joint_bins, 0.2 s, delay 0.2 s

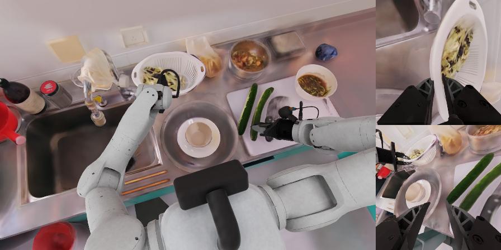R joints -91 47 31 -135 118 -15 27, 270 -290 355, 56 46 -69, 16 -88 -46, 40. L joints 46 -71 -40 -92 -127 -28 76, 536 0 309, 51 -21 -83, 78 -30 55, 15. Camera 30 52 1140, 37 -11 -92, -29 -96 0

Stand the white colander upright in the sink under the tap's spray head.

128 128 128 128 128 128 128 123 128 128 128 128 128 128 129 0
